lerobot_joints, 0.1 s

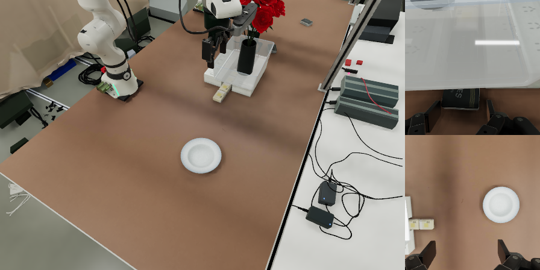R joints 7 4 -13 -93 1 98 -5, 586 -579 426, 3 -1 -100, 0 -100 1, 88. L joints -2 49 -41 -114 -23 174 87, 491 56 25, 1 -58 -82, -100 -2 1, 67. Camera 855 -1141 872, -30 50 -81, 87 49 -2
{"right_j1.pos": 7.1, "right_j2.pos": 4.3, "right_j3.pos": -12.8, "right_j4.pos": -92.5, "right_j5.pos": 0.6, "right_j6.pos": 97.8, "right_j7.pos": -5.0, "right_grip.pos": 100, "left_j1.pos": -1.7, "left_j2.pos": 49.2, "left_j3.pos": -40.9, "left_j4.pos": -113.8, "left_j5.pos": -22.7, "left_j6.pos": 173.8, "left_j7.pos": 87.0, "left_grip.pos": 76}

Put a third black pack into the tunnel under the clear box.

{"right_j1.pos": 7.1, "right_j2.pos": 4.3, "right_j3.pos": -12.8, "right_j4.pos": -92.5, "right_j5.pos": 0.6, "right_j6.pos": 97.8, "right_j7.pos": -5.0, "right_grip.pos": 100, "left_j1.pos": 4.3, "left_j2.pos": 42.9, "left_j3.pos": -44.1, "left_j4.pos": -119.8, "left_j5.pos": -24.4, "left_j6.pos": 173.3, "left_j7.pos": 85.9, "left_grip.pos": 77}
